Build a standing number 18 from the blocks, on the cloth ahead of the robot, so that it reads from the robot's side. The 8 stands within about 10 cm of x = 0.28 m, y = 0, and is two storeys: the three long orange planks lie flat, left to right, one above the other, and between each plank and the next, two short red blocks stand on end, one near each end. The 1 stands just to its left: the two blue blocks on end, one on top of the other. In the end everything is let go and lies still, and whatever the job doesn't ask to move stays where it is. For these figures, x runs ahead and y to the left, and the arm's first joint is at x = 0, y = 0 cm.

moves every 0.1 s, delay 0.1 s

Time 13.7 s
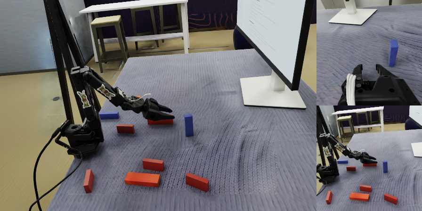C530 R495607426577558528518521404026

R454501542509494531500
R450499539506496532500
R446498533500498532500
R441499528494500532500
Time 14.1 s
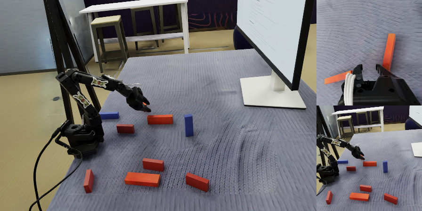C530 R473609441538586536506536407026

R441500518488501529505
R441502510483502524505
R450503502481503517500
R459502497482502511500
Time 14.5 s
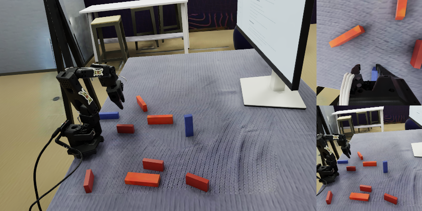C530 R449609446506599515491515402030

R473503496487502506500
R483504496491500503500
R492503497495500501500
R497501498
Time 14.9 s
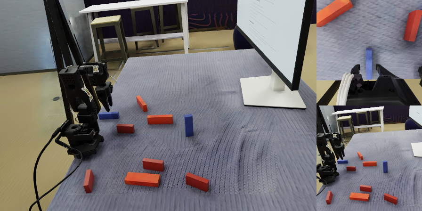C530 R441610445500600501489501401030

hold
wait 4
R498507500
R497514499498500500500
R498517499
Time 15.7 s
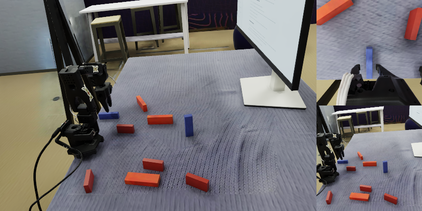C530 R441612445500600501489501401030

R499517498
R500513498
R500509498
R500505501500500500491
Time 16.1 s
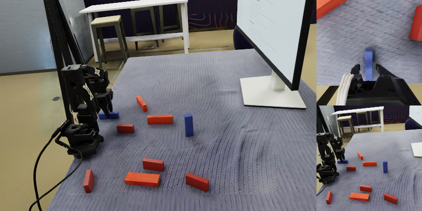C530 R441617445500600500489500401030

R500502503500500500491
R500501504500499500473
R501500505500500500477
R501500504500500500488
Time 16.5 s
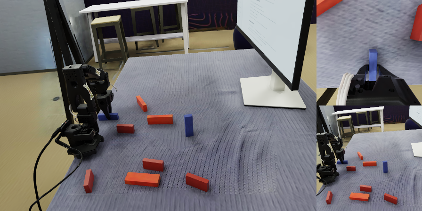C530 R441618446500600499489499401013

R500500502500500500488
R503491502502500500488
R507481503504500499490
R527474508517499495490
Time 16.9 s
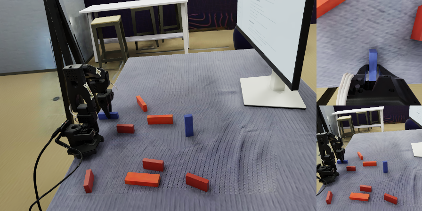C530 R441615447500600500490500401013

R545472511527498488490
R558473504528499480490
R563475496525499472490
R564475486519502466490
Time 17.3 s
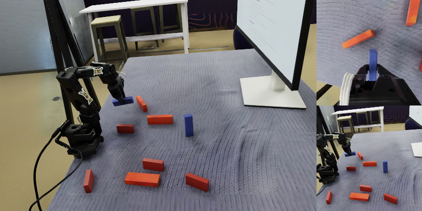C530 R463603450526588540502540409013

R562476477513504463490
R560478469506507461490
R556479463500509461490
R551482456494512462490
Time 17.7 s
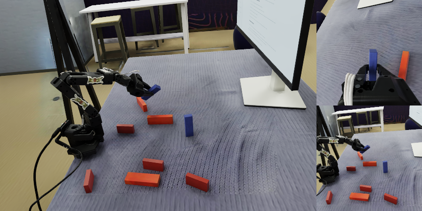C530 R489592440571553546523544413013

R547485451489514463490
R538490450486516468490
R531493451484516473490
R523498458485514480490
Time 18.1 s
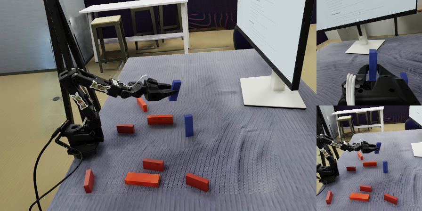C530 R506586421596515523521515403013

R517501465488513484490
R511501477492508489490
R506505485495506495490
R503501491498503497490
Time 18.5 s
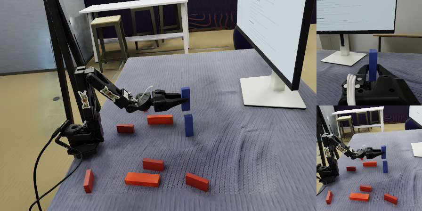C530 R510588412599502511511501401013

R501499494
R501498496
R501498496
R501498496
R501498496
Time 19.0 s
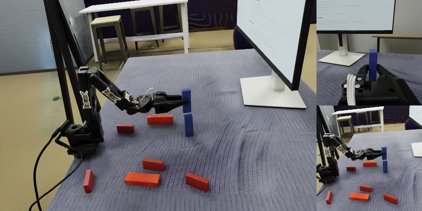C530 R511588411599502510510501400013

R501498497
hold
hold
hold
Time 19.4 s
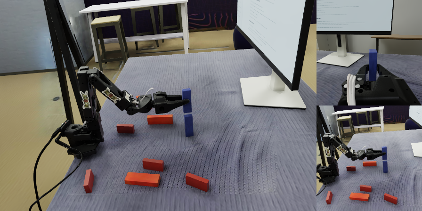C530 R511588410600502509509501400013

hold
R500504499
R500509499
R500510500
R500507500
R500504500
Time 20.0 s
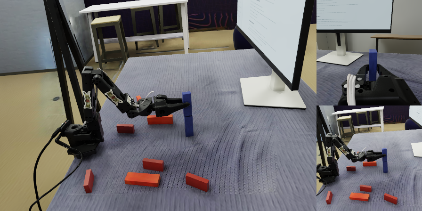C530 R511591410600501509509501400013

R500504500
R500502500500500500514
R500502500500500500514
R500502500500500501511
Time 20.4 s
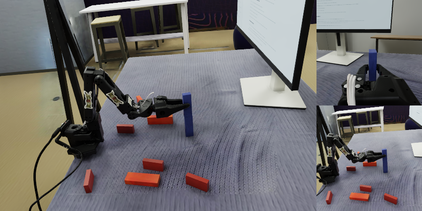C530 R511591410600500509509501400023

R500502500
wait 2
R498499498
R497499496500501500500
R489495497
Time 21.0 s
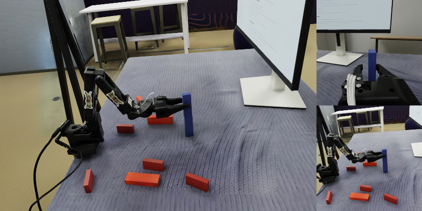C530 R511590409600499508508501400025

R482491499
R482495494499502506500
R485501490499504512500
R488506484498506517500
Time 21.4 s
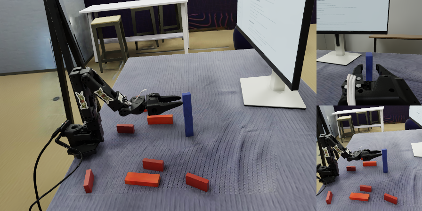C530 R505588407600507505505500400025

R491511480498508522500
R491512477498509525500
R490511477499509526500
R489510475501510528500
